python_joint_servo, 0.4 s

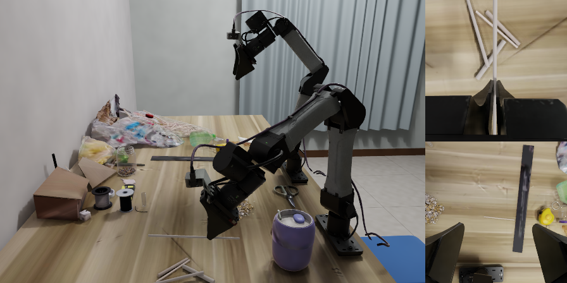R joints -10 77 126 -87 -6 -10, 249 -271 425, 78 -5 -62, 0 -100 7, 87. L joints 27 94 66 -22 22 24, 386 374 119, 69 -7 -72, -9 -100 0, 4. Camera 424 1114 597, -6 -95 -31, -100 6 0
right.servo_j([-0.182, 1.351, 2.194, -1.512, -0.099, -0.171])
right.gripper.move(0.087)
left.servo_j([0.468, 1.643, 1.145, -0.390, 0.380, 0.420])
left.gripper.move(0.004)

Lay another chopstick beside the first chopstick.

left.servo_j([0.399, 1.691, 1.207, -0.410, 0.383, 0.429])
left.gripper.move(0.000)
